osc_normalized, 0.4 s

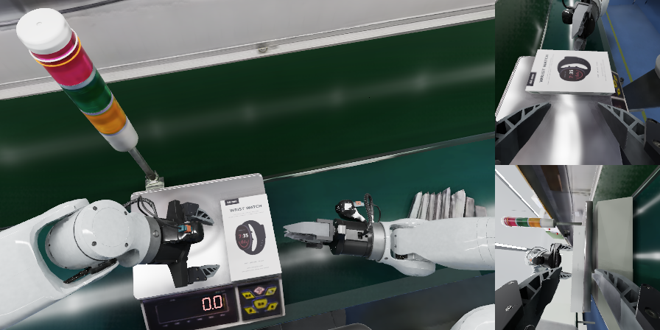R 237 -105 114, 32 95 1, 4 -1 -100, 54. L 244 56 131, 0 -58 -81, -100 4 -2, 79. Camera 106 11 782, 41 -8 -91, -20 -98 0

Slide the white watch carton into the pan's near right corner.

[-0.005, -0.005, -0.010, -0.008, 0.005, 0.000, -0.40, 0.002, -0.046, -0.047, 0.004, 0.000, 0.003, -1.00]
